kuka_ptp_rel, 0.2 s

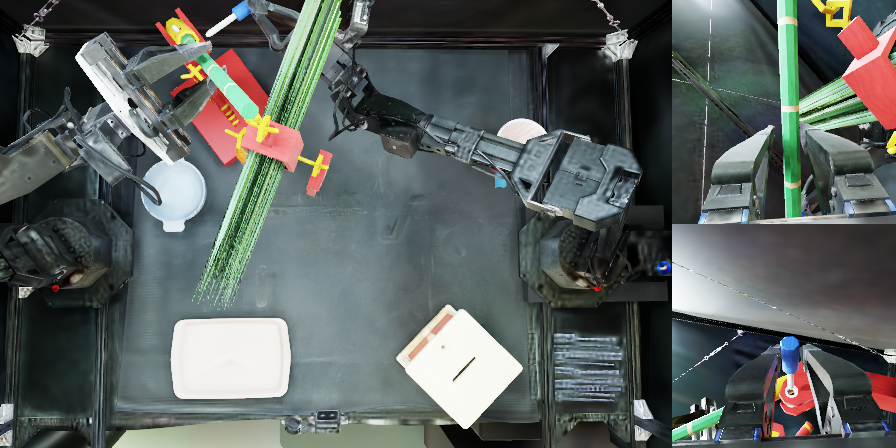R joints -28 29 -1 16 -48 71, 343 103 320, 61 73 31, 25 19 -95, 16. L joints 38 -32 39 35 -30 6, 202 128 470, 35 -90 28, -61 -44 -66, 21. Camera -6 4 1005, 6 -2 -100, 0 -100 2

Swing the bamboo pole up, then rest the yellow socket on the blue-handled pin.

R: PTP_REL {A1 0.45, A2 0.55, A3 -0.36, A4 0.88, A5 -0.54, A6 -1.18}
R: GRIP(0.0)
L: GRIP(19.3)
